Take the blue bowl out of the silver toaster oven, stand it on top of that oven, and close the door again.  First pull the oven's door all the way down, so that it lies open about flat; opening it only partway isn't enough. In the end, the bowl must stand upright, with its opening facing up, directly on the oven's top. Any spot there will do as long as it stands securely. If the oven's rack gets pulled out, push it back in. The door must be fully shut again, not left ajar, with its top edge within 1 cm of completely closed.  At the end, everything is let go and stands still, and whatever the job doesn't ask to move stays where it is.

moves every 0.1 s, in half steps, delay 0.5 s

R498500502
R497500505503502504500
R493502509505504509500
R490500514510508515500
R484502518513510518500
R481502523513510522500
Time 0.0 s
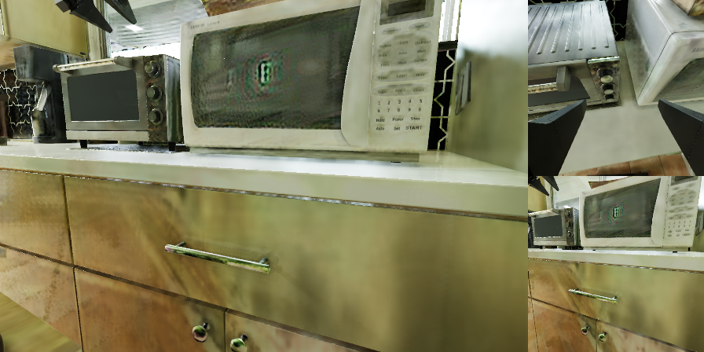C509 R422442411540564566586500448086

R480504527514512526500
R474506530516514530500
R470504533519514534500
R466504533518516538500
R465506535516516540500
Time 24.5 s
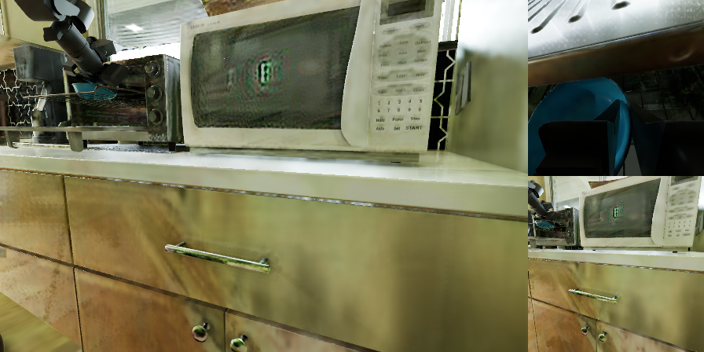C509 R390470458514559579591524466007

R494478485
R491482477
R488486473
R489488479
R489490479
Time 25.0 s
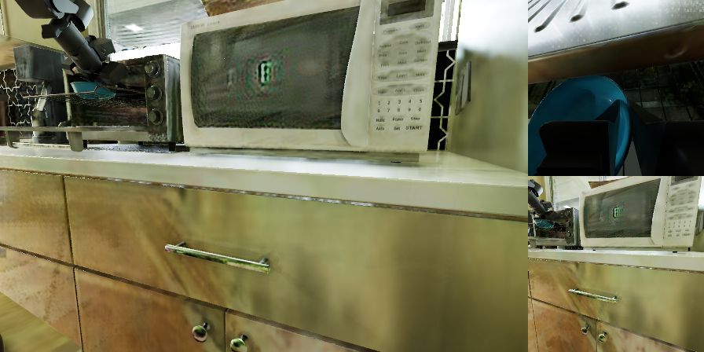C509 R389469457514561578591523465006

R490488475
R490488473
R490488473
R490488473
R493490483
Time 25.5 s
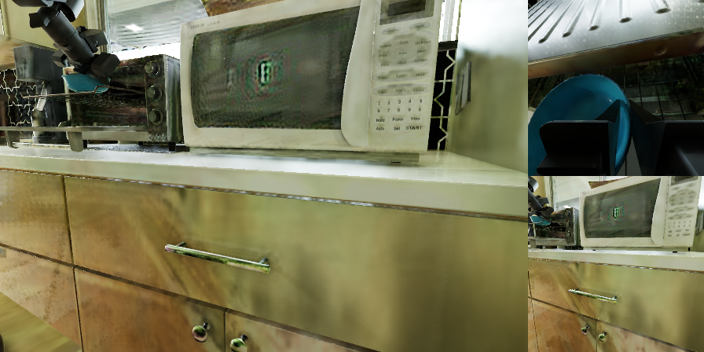C509 R387466452514560578591523466006

R494486485
R494480485
R493476483
R496470488
R497466492
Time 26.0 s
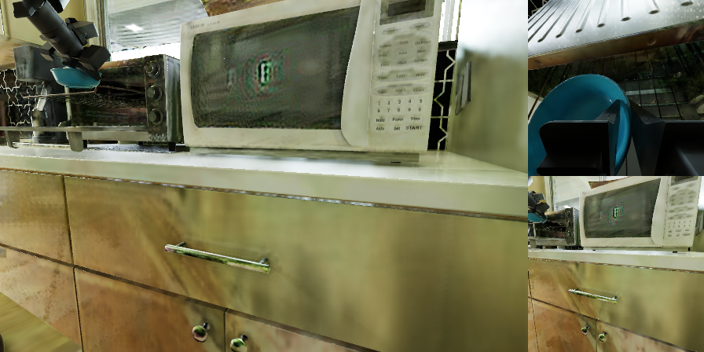C509 R385463446514560578591523466006

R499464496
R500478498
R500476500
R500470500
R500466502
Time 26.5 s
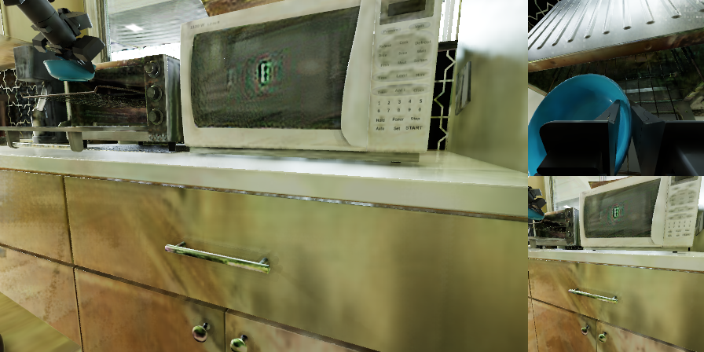C509 R383458443514560578591523466006

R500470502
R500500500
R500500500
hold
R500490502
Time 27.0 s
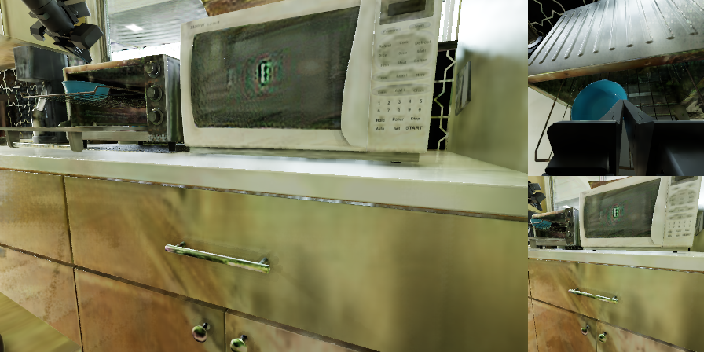C509 R383452442514560579591523466000

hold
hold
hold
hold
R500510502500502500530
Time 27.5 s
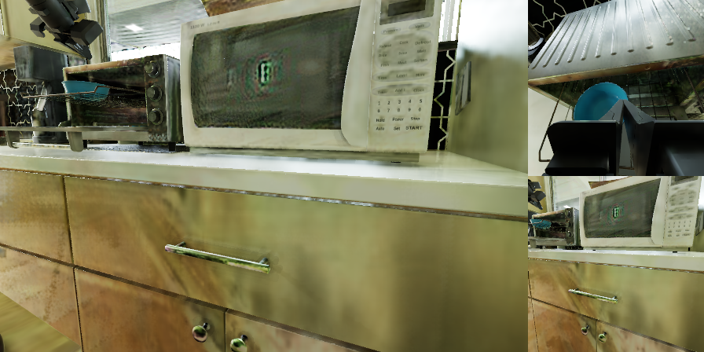C509 R383450443514560579591523466000

R501522506500506500530
R501530508500506500524
R501530508500506500500
R501528506500506500500
R501530508500508500500
R501528508500508500500
R501528508500506500500
R501518504
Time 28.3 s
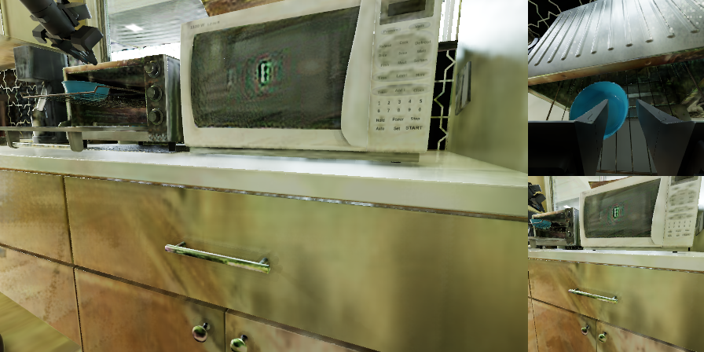C509 R383454444517560578590523463032

R501514508
R504514512500502500500
R504518512
R503516510
R501514510
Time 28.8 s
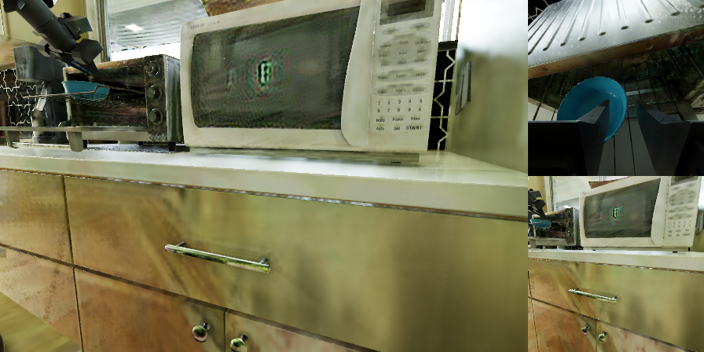C509 R383461445521560577588523458030

R503510510
R503508506500502500500
R503506506
R503508508
R503508508
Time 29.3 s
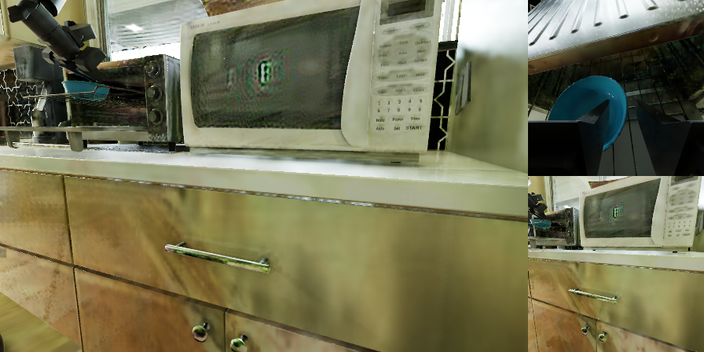C509 R384464448522560577587523457030

R501506508
R501506508
R501506508
R501504508
R501504506
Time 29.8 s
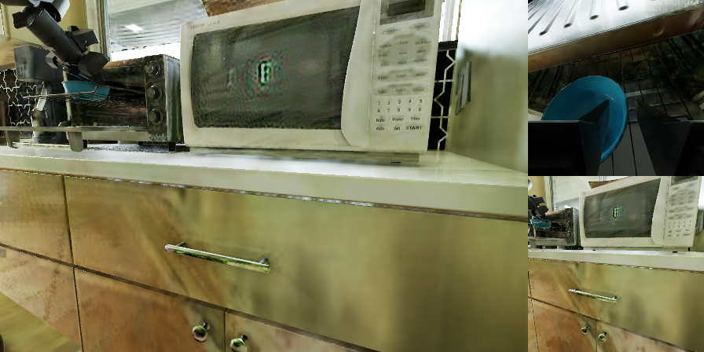C509 R385467450523560577587522456030

R503506508
R501506508
R501506508
R501504508
R501502506
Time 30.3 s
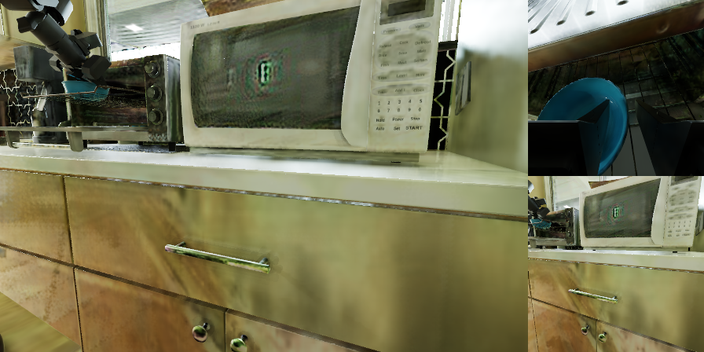C509 R385468451523560576587523456030

R499502504502500500491
R500502500500500500491
R502500500500500502485
R500500500500500502488
R500500500500500500490
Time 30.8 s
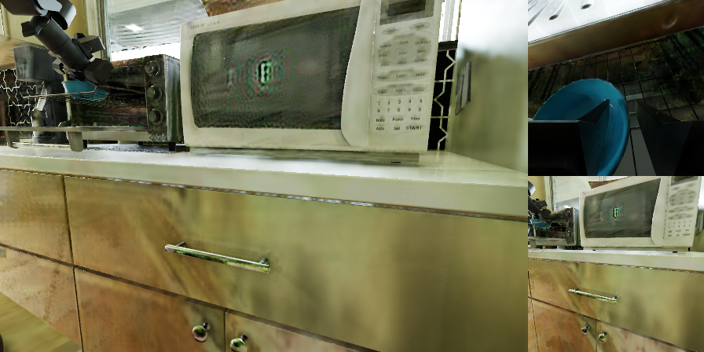C509 R386470453523560576587523456030

R498500500500498500494
R500500500500500500495
R500500500500500500495
hold
hold
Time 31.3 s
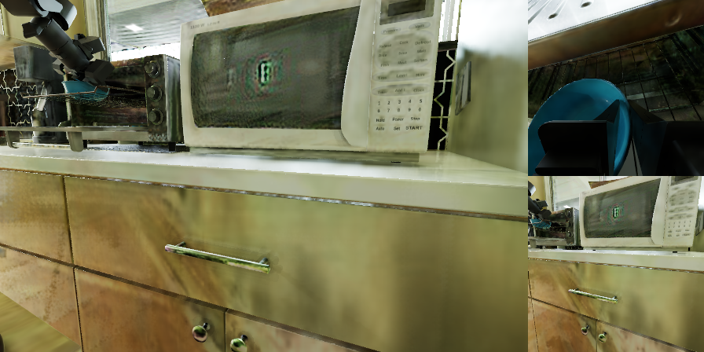C509 R386470453523560577587523456007

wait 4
R499488496
R499476494
R497474494
R494480487
R491484479
R491486477
R493486477
R491488477
R490484475
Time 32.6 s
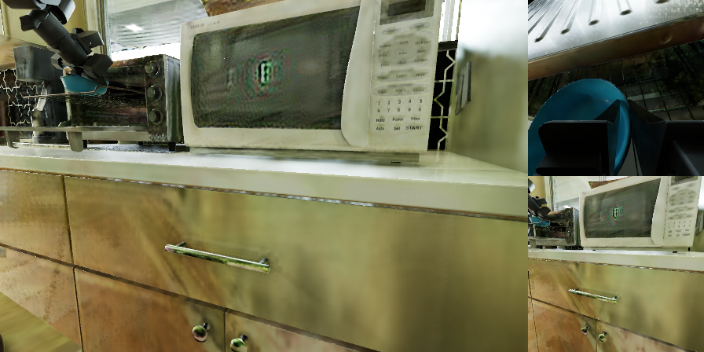C509 R385466452523560577587523456007

R493490483
R498484488
R497480490
R494474489
R497472492
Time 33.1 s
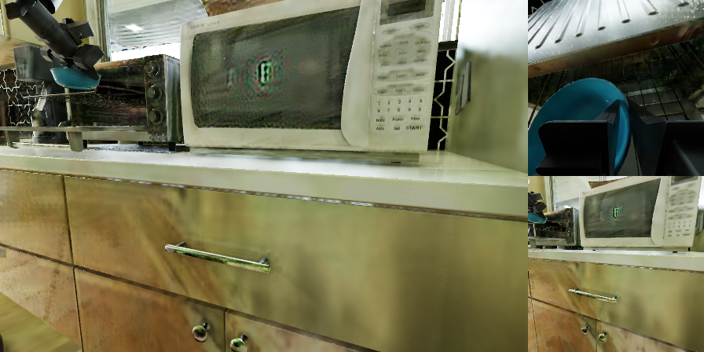C509 R383462447523560577587523457007

R500470498
R500468500
R500468500
R500470500
R500468500
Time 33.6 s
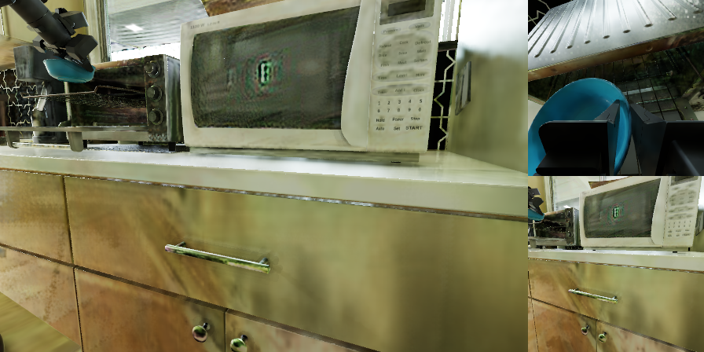C509 R382458444523560577587523457007

R500470500
R498470498
R500470502
R503472506
R503472506
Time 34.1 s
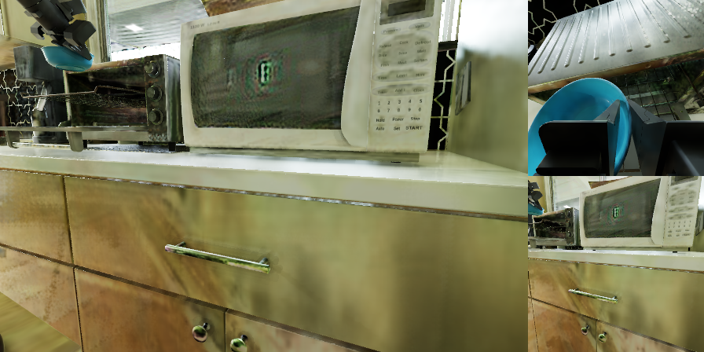C509 R381450444523560577587523457007

R503476506
R503476510
R504476514
R506474513
R503486508
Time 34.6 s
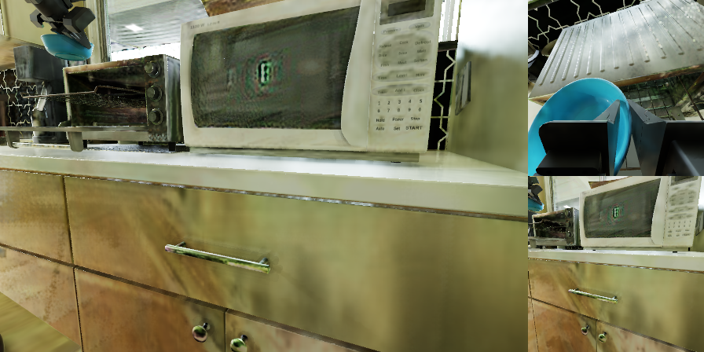C509 R382443444523560577587523456007

R500496502
hold
hold
hold
R501498508
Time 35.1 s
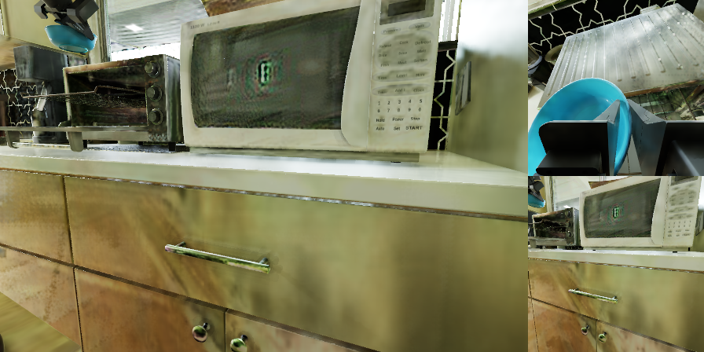C509 R383437447523560577587523456007

R508496527
R516492552
R523492574
R531496587
R535500588
R536508584
R535514574
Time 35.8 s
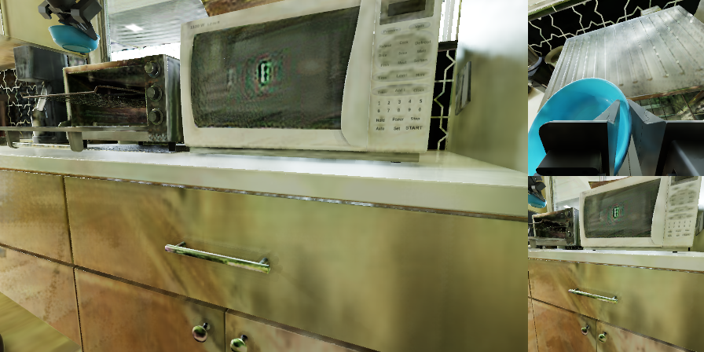C509 R384436451523560577587523456007

R528514557
R519510534
R510504513
hold
hold
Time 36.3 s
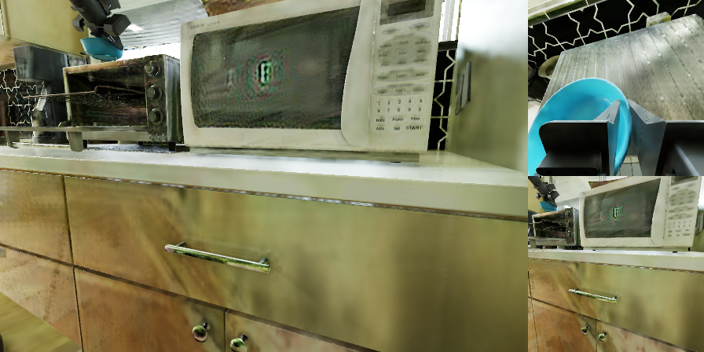C509 R392437472523560577587523456007

hold
hold
hold
R500510500
R500522500
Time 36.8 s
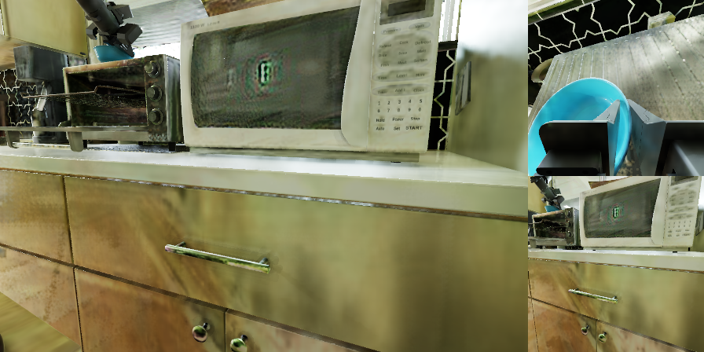C509 R395440478523560576587523456007

R500524500
R500518500
R500508500500500500522
R500504502500500500522
R500504502500500500519
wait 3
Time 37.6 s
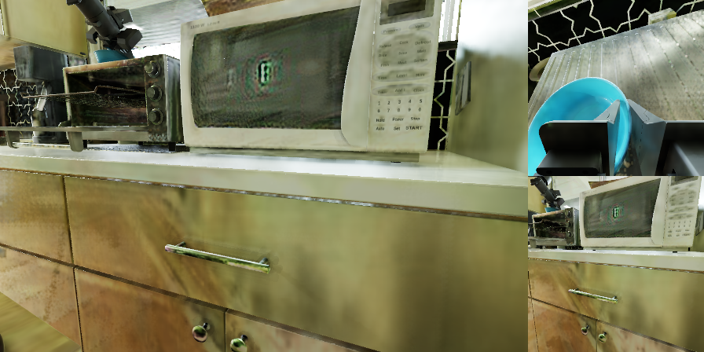C509 R395443477523560577587524456008

hold
hold
R499492490
R495486480
R493480477
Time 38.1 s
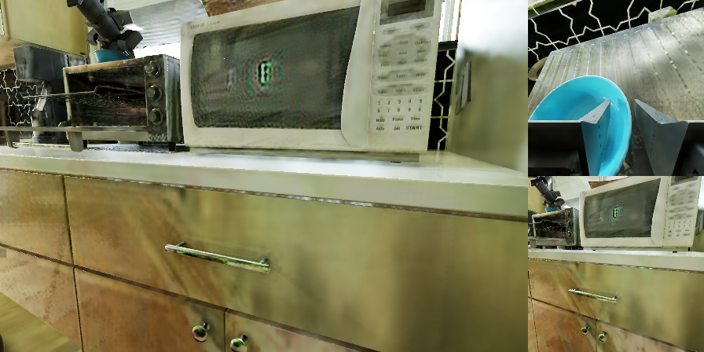C509 R395444478523560577587523456028

R493482479
R493482479
R495486482
R496486486
R496482486
R496476484
R496472484
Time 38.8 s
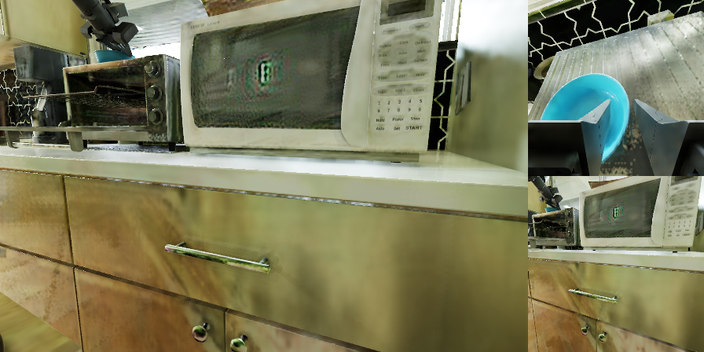C509 R394440473522560577587523457028

R496474484
R494474485
R496480486
R499488492
R500496498
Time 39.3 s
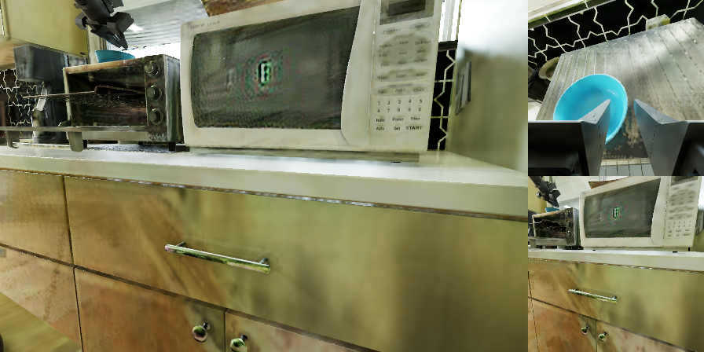C509 R393435470522560577587523457028

hold
hold
hold
hold
hold
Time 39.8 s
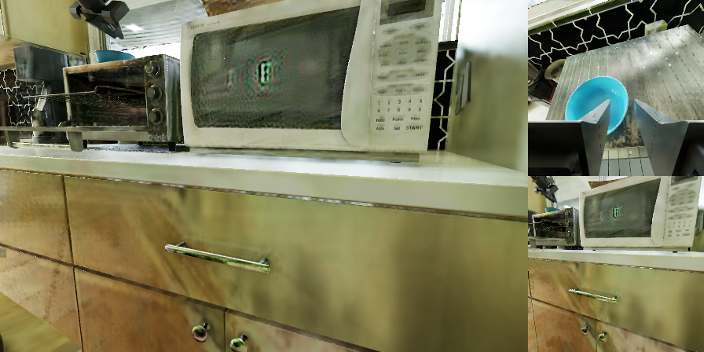C509 R391430467522560577587523457028

hold
R500502498
R497502496501502504500
R495504495503504508500
R492504489506508511500
R488506486508508515500
R487510482511510519500
R485514478511512523500
R484520474512514527500
R481522468512514529500
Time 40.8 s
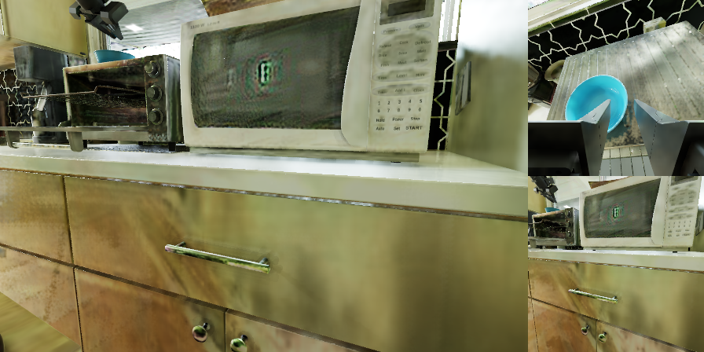C509 R391431466522560577585527455028

R481526464514516530500
R482532458515516532500
R481540454515516534500
R481542452515516534500
R482546448515516536500
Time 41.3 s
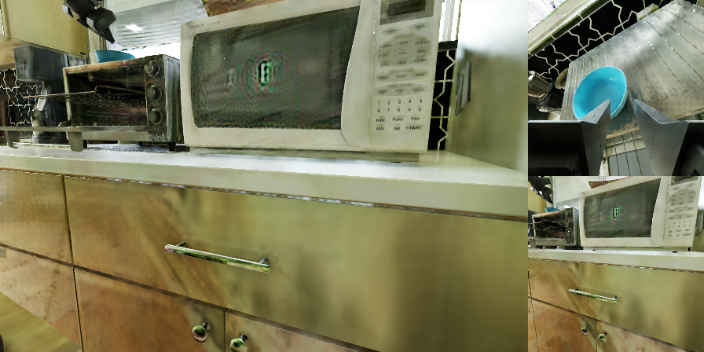C509 R388434460521557580573545449028

R482550446515516536500
R484556444513516536500
R486558443513514536500
R488558443513514535500
R490558445513512533500
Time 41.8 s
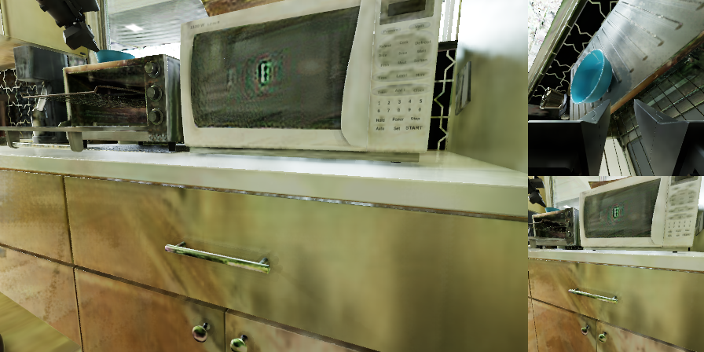C509 R383443449518552584549569447028

R488558447513510533500
R491556449510510531500
R491552453508510527500
R492546461507508523500
R495540464507506519500
